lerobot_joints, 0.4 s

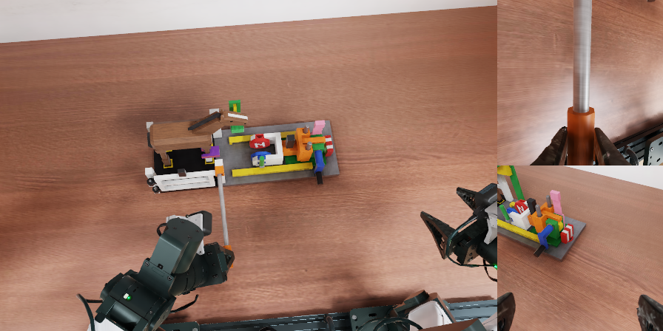R joints -66 61 44 -78 -64 -96, 192 -302 219, 79 42 -45, 46 -89 0, 78. L joints -35 42 26 -39 17 -47, 146 87 127, 28 -56 -78, 3 -81 59, 14. Camera 49 61 910, 33 -4 -94, -8 -100 1
{"right_j1.pos": -65.9, "right_j2.pos": 61.3, "right_j3.pos": 43.7, "right_j4.pos": -78.4, "right_j5.pos": -63.9, "right_j6.pos": -96.2, "right_grip.pos": 81, "left_j1.pos": -35.3, "left_j2.pos": 42.1, "left_j3.pos": 26.4, "left_j4.pos": -39.0, "left_j5.pos": 17.0, "left_j6.pos": -47.1, "left_grip.pos": 15}

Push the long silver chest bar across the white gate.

{"right_j1.pos": -65.9, "right_j2.pos": 61.3, "right_j3.pos": 43.7, "right_j4.pos": -78.4, "right_j5.pos": -63.9, "right_j6.pos": -96.2, "right_grip.pos": 82, "left_j1.pos": -28.8, "left_j2.pos": 49.9, "left_j3.pos": 29.0, "left_j4.pos": -35.4, "left_j5.pos": 20.6, "left_j6.pos": -41.7, "left_grip.pos": 0}
